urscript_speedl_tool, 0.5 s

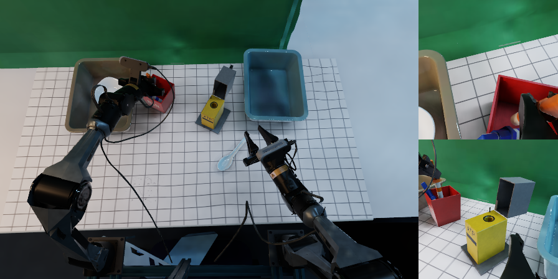R 142 688 260, -44 13 89, 90 0 44, 39. L -189 716 459, 21 64 74, 96 0 -27, 17. Camera 878, 1 94 33, 100 -1 0

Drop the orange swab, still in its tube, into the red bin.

speedl(in_tool([0.000, 0.000, 0.000, 0.00, 0.00, 0.00]), a=5) # right
rq_move(153) # right
speedl(in_tool([-0.004, 0.001, 0.004, 0.00, 0.00, 0.00]), a=5) # left
rq_move(255) # left
